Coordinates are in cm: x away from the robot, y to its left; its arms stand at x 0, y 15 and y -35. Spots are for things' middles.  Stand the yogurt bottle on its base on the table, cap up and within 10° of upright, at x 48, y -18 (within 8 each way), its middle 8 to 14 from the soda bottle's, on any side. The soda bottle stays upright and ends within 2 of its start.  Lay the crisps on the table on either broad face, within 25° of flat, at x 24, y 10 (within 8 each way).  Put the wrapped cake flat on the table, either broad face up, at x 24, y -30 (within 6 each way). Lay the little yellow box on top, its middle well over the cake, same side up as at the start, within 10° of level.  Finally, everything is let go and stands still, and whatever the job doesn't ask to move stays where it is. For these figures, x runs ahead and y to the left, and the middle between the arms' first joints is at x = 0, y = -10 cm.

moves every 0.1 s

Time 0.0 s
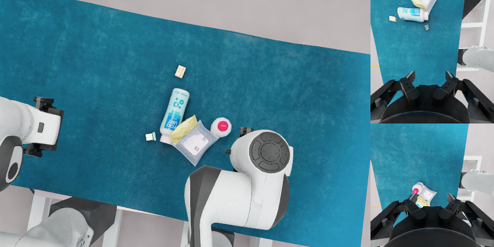C585 R534729247499600497484497401085e517643133 L412727267500600500482500402085e391644150

R493505506500495500475
R486511511500489500475
R470524524501477500475
R457537535500468500489
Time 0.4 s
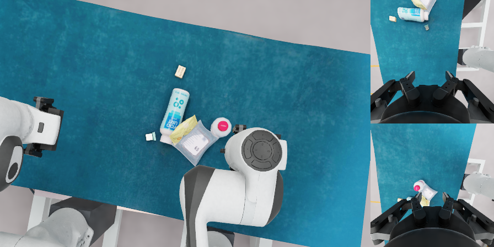C585 R530730251500600499497499400060e518642135 L412727267500600500482500402085e391644150

R446548543499461500500
R441555546498457501500
R441557547498456501500
R442554549498457501500
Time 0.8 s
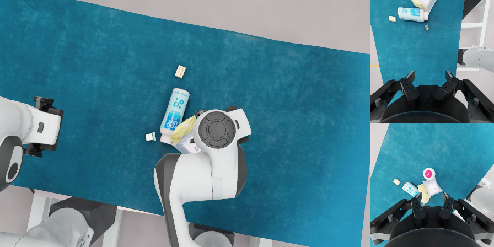C585 R514744264501600502540501408060e522637152 L412727267500600500482500402085e391644150

R452550543498465501500
R462548536498472501500
R477543524497482501500
R488539514498490501500
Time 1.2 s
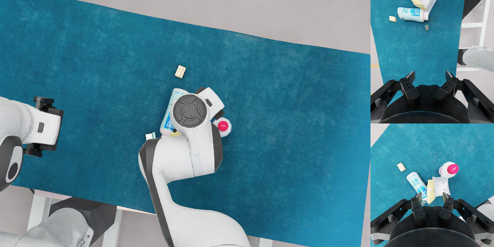C585 R503758273501600501563500422060e520635170 L412727267500600500482500402085e391644150

R495530507498495501500
R497522504
R497513502
R498508502
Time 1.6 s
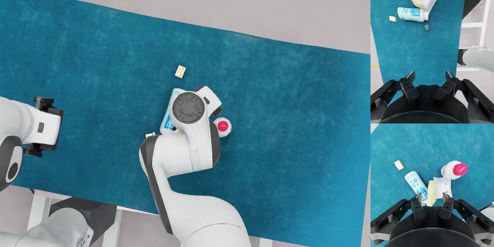C585 R502763274501600500565499424060e519636177 L412727267500600500482500402085e391644150

R498505502
R498504502
R498505501
R498505501
R498505501
R498505501
R498505501
R498505501
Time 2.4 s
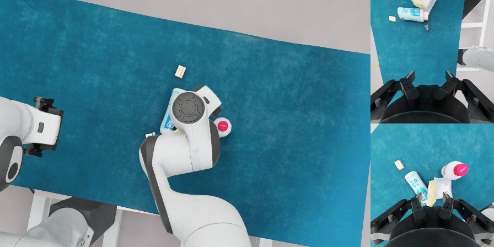C585 R502764274501600500566499424060e519636177 L412727267500600500482500402085e391644150

R498504501
R498503501
hold
hold
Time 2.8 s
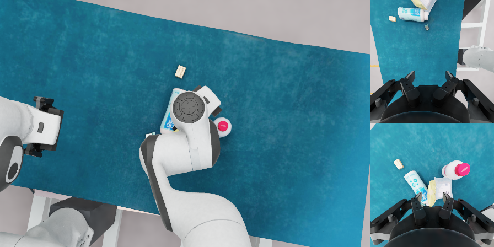C585 R502765274501600500566499425060e519636178 L412727267500600500482500402085e391644150

R499498501
R499498501
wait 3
R499506499500499500500
R498513499500498500500
R498524499
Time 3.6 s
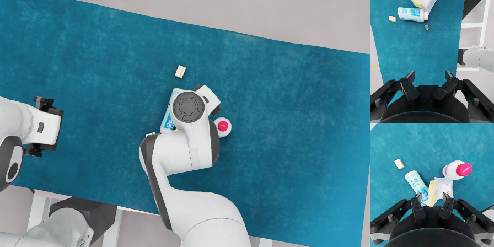C585 R502766275500600500567500425060e519636180 L412727267500600500482500402085e391644150

R498533498500498500500
R499536497
R500536496
R501529496
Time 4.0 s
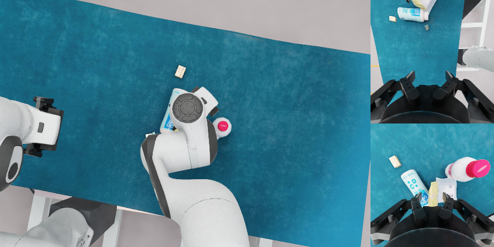C585 R501775275500600500567500426060e518638187 L412727267500600500482500402085e391644150

R501523496
R501517496
R502513496
R502510496
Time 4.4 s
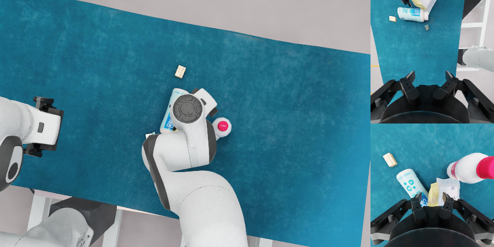C585 R501781275500600499567500426060e517639192 L412727267500600500482500402085e391644150

R502509496
R502507496
R502506496
R502505496
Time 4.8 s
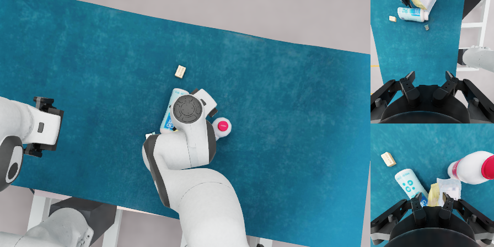C585 R501783275500600499567500426060e517640193 L412727267500600500482500402085e391644150

R502503496
R502502496501499500460
R502501496501499500460
R502501496501499500460
